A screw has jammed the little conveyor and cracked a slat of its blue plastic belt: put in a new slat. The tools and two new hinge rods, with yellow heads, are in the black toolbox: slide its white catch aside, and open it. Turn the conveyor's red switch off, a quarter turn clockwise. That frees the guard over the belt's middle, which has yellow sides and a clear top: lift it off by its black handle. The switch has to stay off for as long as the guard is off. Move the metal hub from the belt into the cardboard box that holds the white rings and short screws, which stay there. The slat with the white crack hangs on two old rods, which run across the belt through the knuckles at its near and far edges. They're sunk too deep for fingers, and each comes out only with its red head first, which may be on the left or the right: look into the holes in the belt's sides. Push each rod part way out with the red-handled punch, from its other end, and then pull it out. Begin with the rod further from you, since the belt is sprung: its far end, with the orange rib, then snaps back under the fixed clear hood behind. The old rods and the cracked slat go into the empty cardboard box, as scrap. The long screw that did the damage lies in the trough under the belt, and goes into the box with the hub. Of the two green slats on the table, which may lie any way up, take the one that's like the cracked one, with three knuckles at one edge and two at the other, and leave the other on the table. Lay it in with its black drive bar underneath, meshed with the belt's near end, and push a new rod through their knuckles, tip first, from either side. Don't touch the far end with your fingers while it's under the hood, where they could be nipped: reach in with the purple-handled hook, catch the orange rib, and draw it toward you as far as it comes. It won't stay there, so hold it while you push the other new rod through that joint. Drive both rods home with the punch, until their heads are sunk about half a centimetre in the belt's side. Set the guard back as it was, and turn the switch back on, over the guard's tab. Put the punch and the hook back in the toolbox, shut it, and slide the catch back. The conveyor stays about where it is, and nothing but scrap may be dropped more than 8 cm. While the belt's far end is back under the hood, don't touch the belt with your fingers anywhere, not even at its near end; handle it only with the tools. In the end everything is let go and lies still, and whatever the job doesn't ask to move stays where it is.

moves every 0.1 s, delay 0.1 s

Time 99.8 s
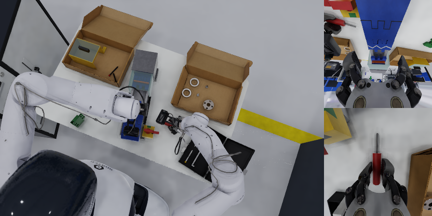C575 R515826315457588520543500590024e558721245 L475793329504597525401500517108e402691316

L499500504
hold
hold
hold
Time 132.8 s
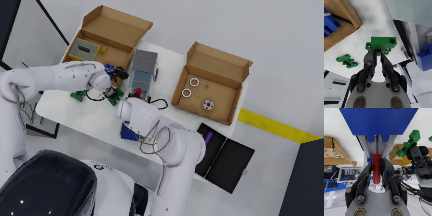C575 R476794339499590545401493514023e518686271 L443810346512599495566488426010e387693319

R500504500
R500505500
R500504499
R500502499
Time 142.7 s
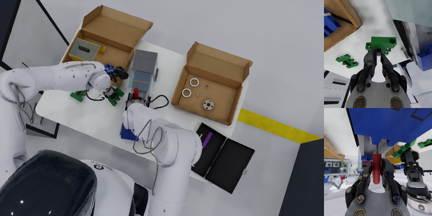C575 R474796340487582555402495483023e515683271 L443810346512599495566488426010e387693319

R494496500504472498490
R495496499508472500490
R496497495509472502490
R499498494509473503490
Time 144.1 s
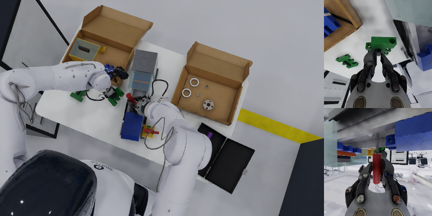C575 R470793337439567543444502417023e522686270 L443810346512599495566488426010e387693319

R505500505501501501490
R505500505502501502490e494501502
R505500505502503501490e492500503
R504501506501504500490
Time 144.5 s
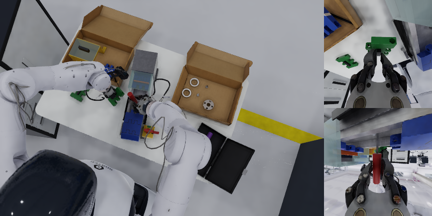C575 R472793339439565545443502418023e522687270 L443810346512599495566488426010e387693319

R502499507502503500490
R502499507502503500490
R502500506
R502500507501501502490
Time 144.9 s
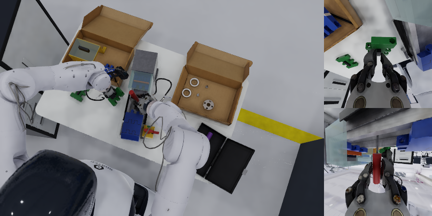C575 R473793341441564549439504421023e521687271 L443810346512599495566488426010e387693319

R503500507501502501490
R504500506e495500502
R502499504e494498501
hold
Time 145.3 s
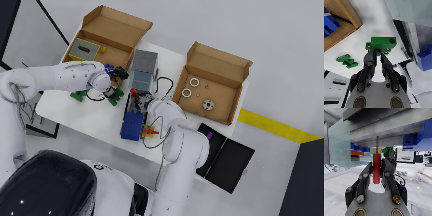C575 R474793343441563550438503422023e521688271 L443810346512599495566488426010e387693319

hold
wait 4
R500493497500499502490
R500486495501496504490
R507489487501491509490
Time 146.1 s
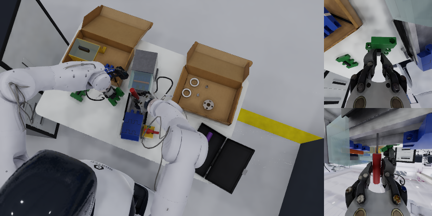C575 R473791343439562549439503421023e521688271 L443810346512599495566488426010e387693319

R513496481501488512490
R519503477500488512490e512518501
R516503476500488512490e507520502
R512506480500492507490
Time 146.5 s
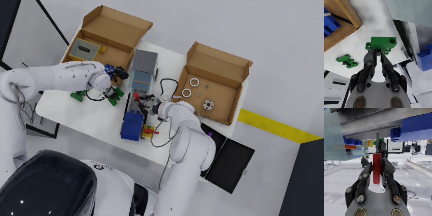C575 R477788335421549538454495411023e526691270 L443810346512599495566488426010e387693319

R508507484499496504490
R503504491e491503504
R501504496e492501503
R500502499
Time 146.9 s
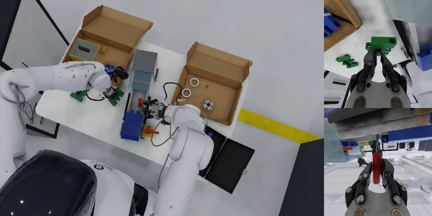C575 R479789331417544533460492409023e525694271 L443810346512599495566488426010e387693319

hold
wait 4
R499503495
R499504491
R499506493e486501505
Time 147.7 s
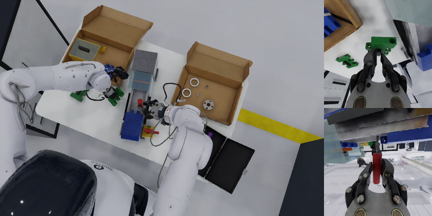C575 R479790330417544533460492409023e524694271 L443810346512599495566488426010e387693319

R501506497e481503507
R500509498
R501509499
R500505500
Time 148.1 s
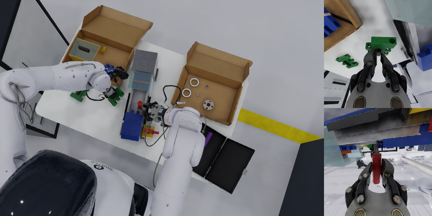C575 R479792328417544533460492409023e520695273 L443810346512599495566488426010e387693319

Re490501503
Re490500503
hold
hold
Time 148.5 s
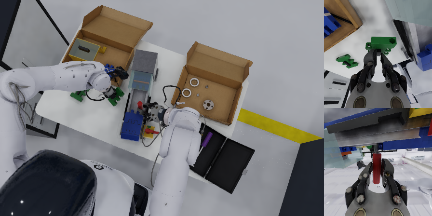C575 R479793328417544533460492409023e518696274 L443810346512599495566488426010e387693319

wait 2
R501499502
R502499503
R501499505
R501500505e489503503
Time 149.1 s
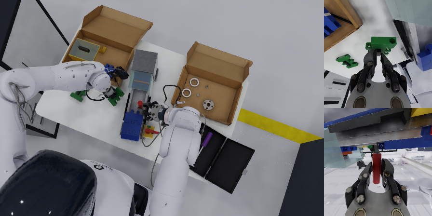C575 R479793329416544532460492409023e517697274 L443810346512599495566488426010e387693319

R501500506e487504504
R500502505
R500501506
R500501506
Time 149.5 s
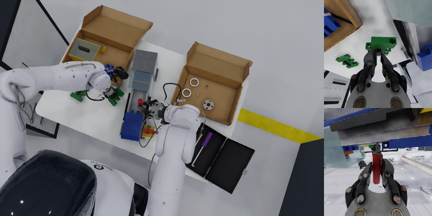C575 R479793332416544533460492409023e515698275 L443810346512599495566488426010e387693319

R500501506
R500501505
R500501503
hold
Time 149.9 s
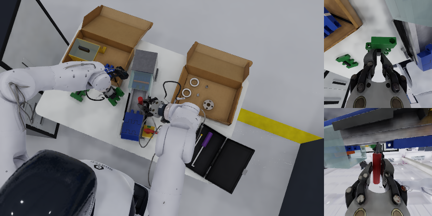C575 R479793334416544533460492409023e514699275 L443810346512599495566488426010e387693319

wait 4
R499500499
R497500499
R496500494
R496499491
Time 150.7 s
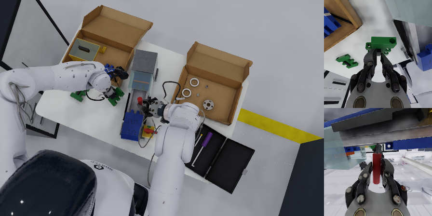C575 R479793333417545533460492409023e514699275 L443810346512599495566488426010e387693319

R499498492
R502498494
R505498497
R508498500
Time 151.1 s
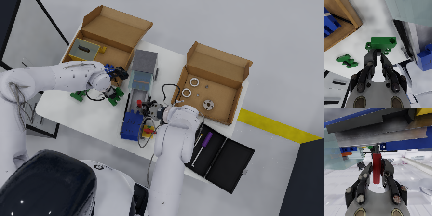C575 R478794330416545532460492409023e514698275 L443810346512599495566488426010e387693319

R507498505
R504498508
R503500508
R503500508
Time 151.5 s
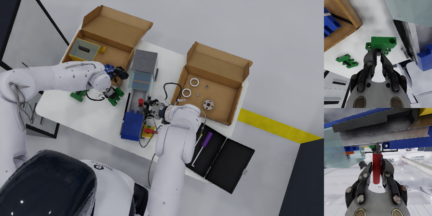C575 R480793332416545532461492408023e515698275 L443810346512599495566488426010e387693319

R503500509
R503499509
R503500508
R504500509
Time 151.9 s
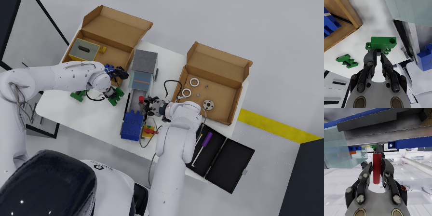C575 R481793335416545532461492408023e515700275 L443810346512599495566488426010e387693319

R503500505
R502500502e496501501
Re496501501
hold
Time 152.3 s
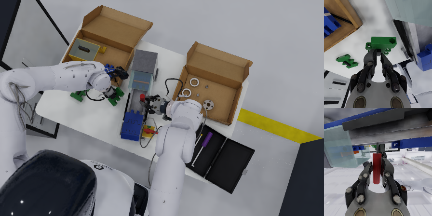C575 R482793337417544533460492409023e515701275 L443810346512599495566488426010e387693319

hold
hold
R500494499
R499488499
R501489510511504498490
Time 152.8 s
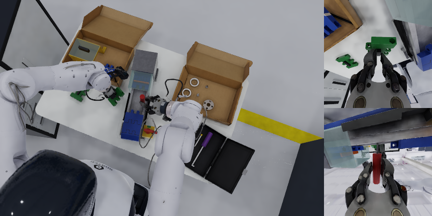C575 R482792336417545533460492409023e514701275 L443810346512599495566488426010e387693319

R503494519520508496490
R501501510512505498490
R499503502
R499504500
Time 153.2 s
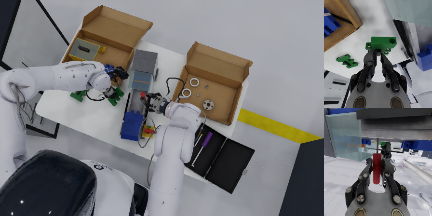C575 R483791341421541546454509412023e514699275 L443810346512599495566488426010e387693319

R500504500
R500505500
R500505500
R498503499
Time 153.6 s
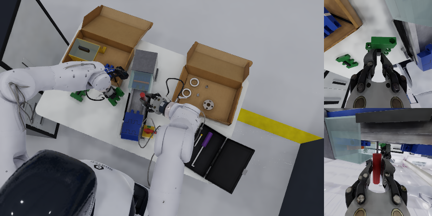C575 R482792341421540546454509412023e514701275 L443810346512599495566488426010e387693319

R496501499
R494500498
R492498498
R492498498
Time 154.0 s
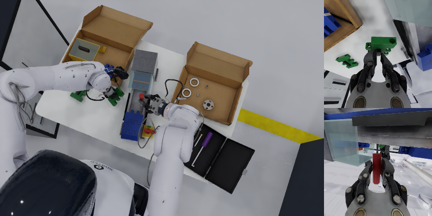C575 R481793340421541546454509412023e513701275 L443810346512599495566488426010e387693319

R492498499
R493499500
R493498500
R495498500
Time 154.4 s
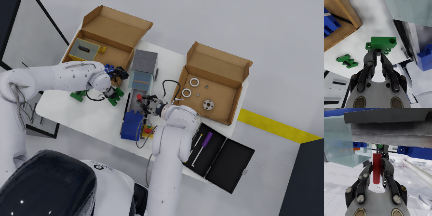C575 R478793339421541546454509412023e512700276 L443810346512599495566488426010e387693319

R497498501
R499499501
hold
R499499501
R499499501
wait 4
R501495499
R502491498
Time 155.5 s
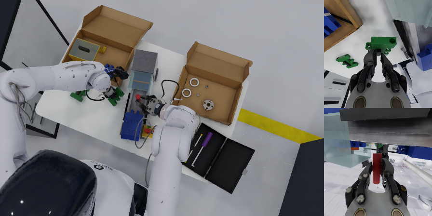C575 R477793339421540546454509412023e511699275 L443810346512599495566488426010e387693319

R505479495
R507469493
R512471494493512495490
R515478494485525491490e496438479
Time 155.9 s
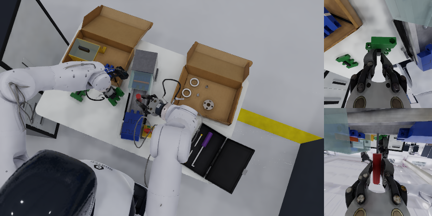C575 R480785337423542548451508413023e510690273 L443810346512599495566488426010e387693319

R514484489480531489490e494435472
R515484491479534489490
R514488490478535488490
R512491490479535487490e487464473
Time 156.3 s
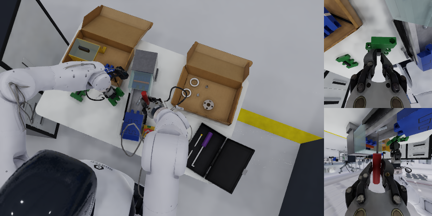C575 R488780334459569559416498445023e505668264 L443810346512599495566488426010e387693319

R511495490479534491490e505477480
R509495490479536498490
R512498491481537504490
R513500492483538508490e523505502
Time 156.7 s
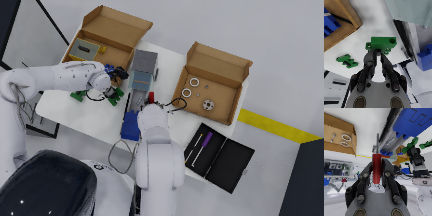C575 R494779328497590544400499496023e503659258 L443810346512599495566488426010e387693319

R516505491482539510490e531511507
R514508489482539512490
R516512489483539510490
R519515489482540510490
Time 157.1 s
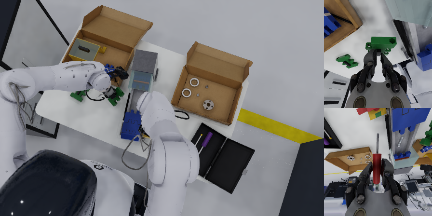C575 R500781324504598518415494552023e511663260 L443810346512599495566488426010e387693319

R519520489484540511490e526527513
R519523491487540512490
R516529490492541516490
R517531491498542517490
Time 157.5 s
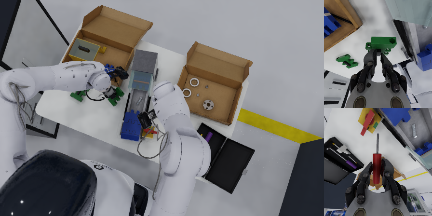C575 R506788320490599498459497591023e520673264 L443810346512599495566488426010e387693319

R520538488499542517490
R520544485498542518490
R518549484497538516490
R516550485497533514490
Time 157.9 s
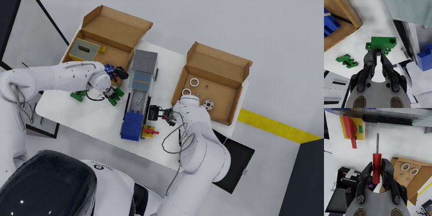C575 R512802318467594511519495598023e534683263 L443810346512599495566488426010e387693319

R509552490498518508490e524545498
R506553493498506502490e513547503
R499540497
R500528497
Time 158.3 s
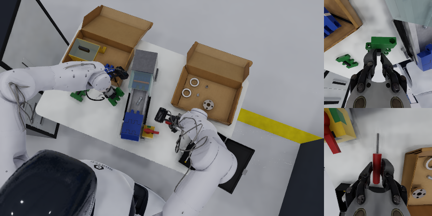C575 R516821315462591517541500591023e542698262 L443810346512599495566488426010e387693319

R499514499
R500506499
hold
hold
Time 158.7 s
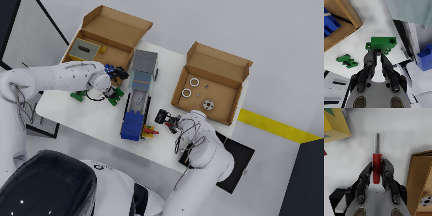C575 R516826315462591517541500591023e542703263 L443810346512599495566488426010e387693319

R500501498
R500501498
hold
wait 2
R500501499500500500514
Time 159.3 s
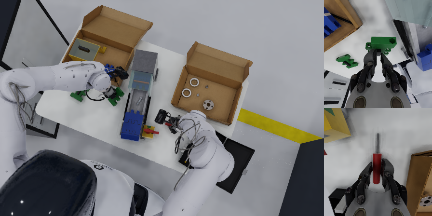C575 R515826315462591517541500591023e542703263 L443810346512599495566488426010e387693319

R500501500500500500513
R500500500500500500510
hold
hold
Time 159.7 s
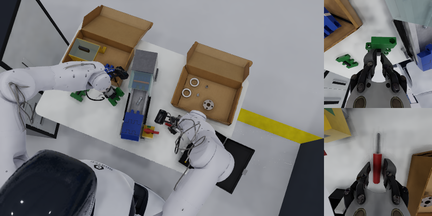C575 R515826314462591517541500591034e542702263 L443810346512599495566488426010e387693319

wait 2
R502480499
R504460499
R502456505502493498500
R497463507503485495500
R489471510504478493500
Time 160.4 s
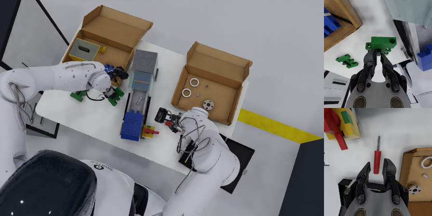C575 R516813314462591515534499594034e543693261 L443810346512599495566488426010e387693319

R484474514504475492500e487486505
R482477516504474492494e486490506
R482479517505474492494
R480479517504474492493
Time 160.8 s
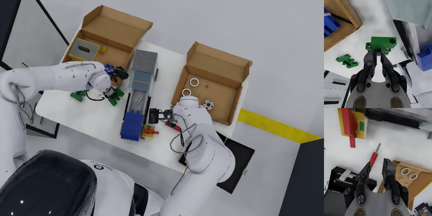C575 R510804319469595507498492600031e537687263 L443810346512599495566488426010e387693319

R478478518504475492500
R477479520505474492495
R476481518504474492500
R475486517504474492500
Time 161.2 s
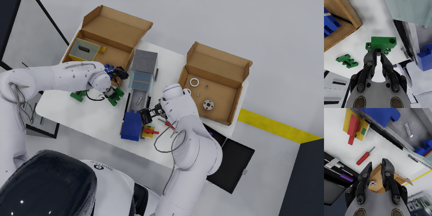C575 R502796325478598502461489591024e527683267 L443810346512599495566488426010e387693319

R475489517504474491500
R474494515504474491500
R474497514504474492500
R471503513504474492500
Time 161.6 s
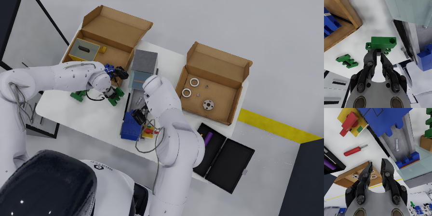C575 R493793331490599501429492570023e515683270 L443810346512599495566488426010e387693319

R470507514504474492500
R463514514503474492500
R460517515503475491500e472529510
R473512508502485495500e487521506
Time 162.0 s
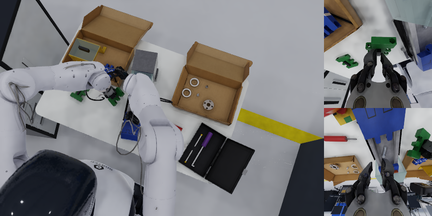C575 R481795337501600505408499538023e502686274 L443810346512599495566488426010e387693319

R486505501500496501500
hold
hold
hold
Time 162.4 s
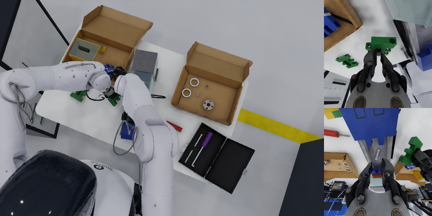C575 R476797338502600506405500530023e500691275 L443810346512599495566488426010e387693319

hold
R500508500500502504493
R499516499501505508493
R500528499500504506495
R498537499e509536505
R498530500e507532504
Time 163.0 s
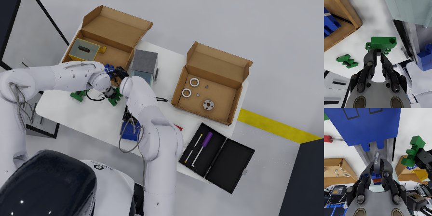C575 R476805339496600507406494534017e503696276 L443810346512599495566488426010e387693319

R496518498
R498506501500501501494
R500502501500500500494
hold
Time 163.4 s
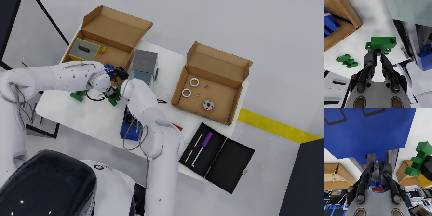C575 R475811339496600507406494534013e504703277 L443810346512599495566488426010e387693319

hold
hold
hold
R499501499500500500490
R499501499500500500490
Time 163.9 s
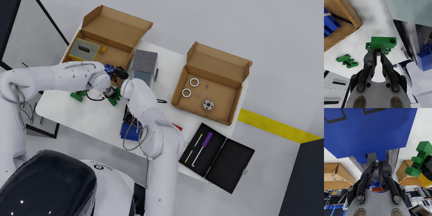C575 R475811339496600507406494534009e504703277 L443810346512599495566488426010e387693319

R500500499500500500494
R500500499500500500494
R500500499500500500494
hold
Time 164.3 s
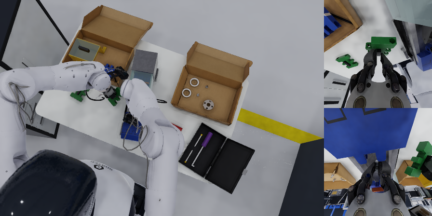C575 R475811339496600507406494534007e504703277 L443810346512599495566488426010e387693319

hold
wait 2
R500494499
R500488499
R502467500
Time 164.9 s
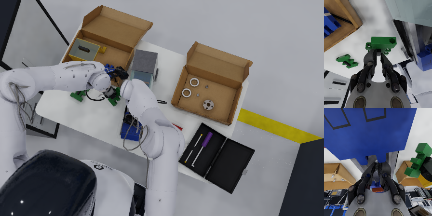C575 R475810338496600506406494534007e505701276 L443810346512599495566488426010e387693319

R504448501
R526450497505512501494e543461485
R547463491509523503494e565468477
R559478489509527505494
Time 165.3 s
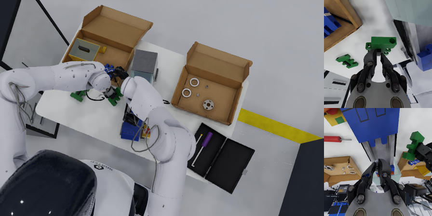C575 R482795336496599510411492544007e515690273 L443810346512599495566488426010e387693319

R561485495509527504494
R566495502509527504494
R568501506509527504494
R570506507509528504494
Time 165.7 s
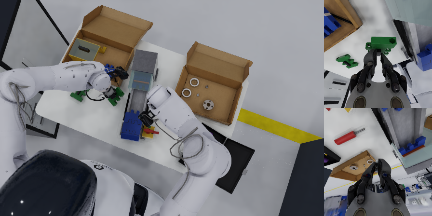C575 R506791335497597525434479573007e538686262 L443810346512599495566488426010e387693319

R570508506508528504494
R570508506508528503494
R571507508509529503494
R571507507509529503494
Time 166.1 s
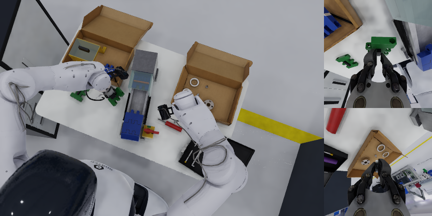C575 R533793338504593537469466589007e550691254 L443810346512599495566488426010e387693319

R571507506509528503494
R570507506509528503494
R571507507508528504494e513526489
R566513507508528504494e508531494
